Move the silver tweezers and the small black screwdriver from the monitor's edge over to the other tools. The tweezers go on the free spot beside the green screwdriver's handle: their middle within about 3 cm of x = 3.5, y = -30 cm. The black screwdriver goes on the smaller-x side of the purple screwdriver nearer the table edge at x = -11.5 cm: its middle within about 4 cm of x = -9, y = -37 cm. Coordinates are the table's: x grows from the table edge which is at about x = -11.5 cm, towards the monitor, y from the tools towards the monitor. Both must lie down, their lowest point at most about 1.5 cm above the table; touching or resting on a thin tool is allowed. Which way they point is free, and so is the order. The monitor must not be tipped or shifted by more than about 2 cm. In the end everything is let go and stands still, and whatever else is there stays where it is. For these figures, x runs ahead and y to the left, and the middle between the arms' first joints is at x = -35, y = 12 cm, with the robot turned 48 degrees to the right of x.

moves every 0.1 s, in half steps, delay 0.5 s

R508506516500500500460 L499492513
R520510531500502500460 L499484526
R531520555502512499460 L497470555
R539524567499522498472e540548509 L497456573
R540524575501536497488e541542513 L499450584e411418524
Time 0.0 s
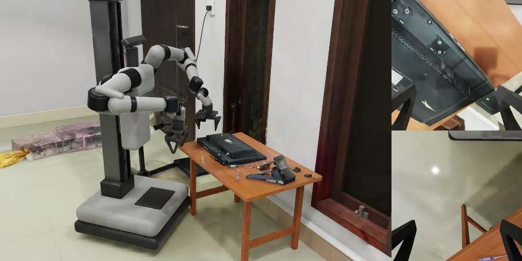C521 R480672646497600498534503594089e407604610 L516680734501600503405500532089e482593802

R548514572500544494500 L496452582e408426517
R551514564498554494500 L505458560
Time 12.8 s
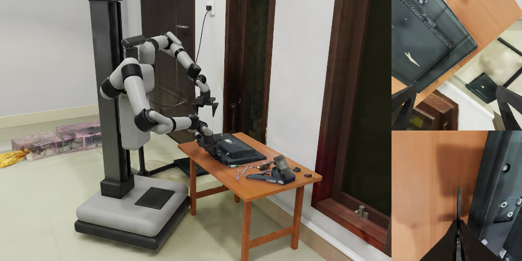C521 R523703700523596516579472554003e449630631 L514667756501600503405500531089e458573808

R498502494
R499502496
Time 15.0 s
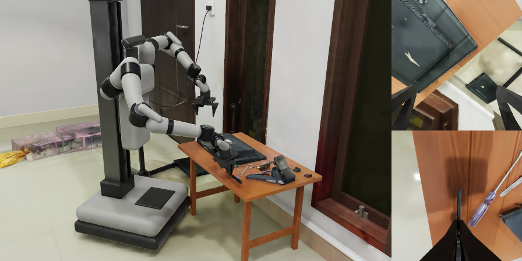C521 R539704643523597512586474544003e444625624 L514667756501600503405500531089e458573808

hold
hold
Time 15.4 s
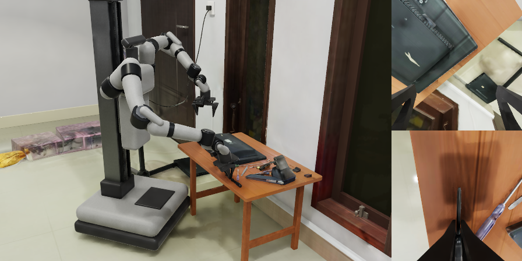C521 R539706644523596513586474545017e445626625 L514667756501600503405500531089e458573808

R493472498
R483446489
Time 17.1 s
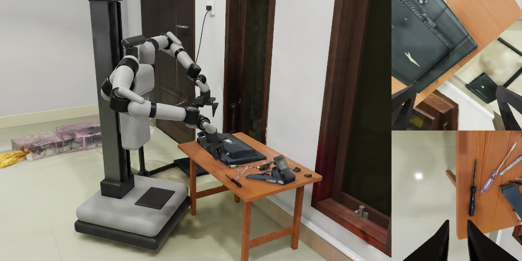C521 R525678635525596512585472544019e427605614 L514667756501600503405500531089e458573808

hold
hold
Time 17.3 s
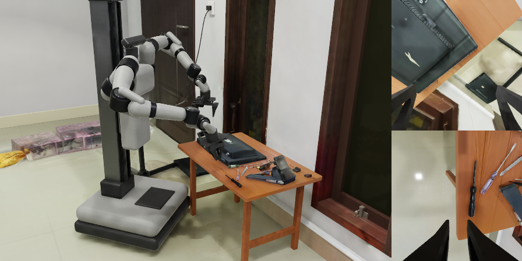C521 R525678635525596512585472544019e427605614 L514667756501600503405500531089e458573808

hold
hold
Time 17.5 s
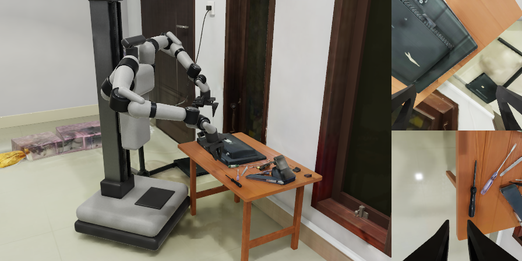C521 R524679635525596512585473544019e427605614 L514667756501600503405500531089e458573808

hold
hold
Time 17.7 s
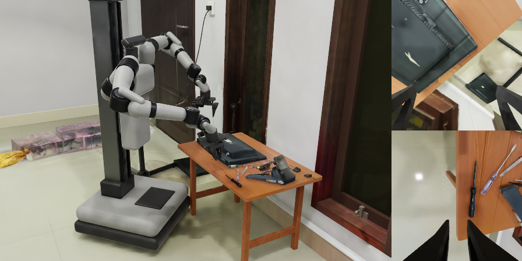C521 R524679635524596512585473544019e427605614 L514667756501600503405500531089e458573808

hold
hold
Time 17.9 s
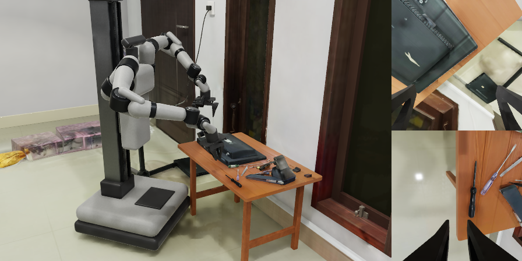C521 R524679635524596512585473544019e427605614 L514667756501600503405500531089e458573808

hold
hold
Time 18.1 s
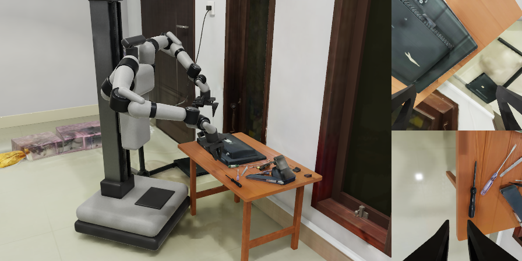C521 R524679635524596512585473544019e427605614 L514667756501600503405500531089e458573808

done
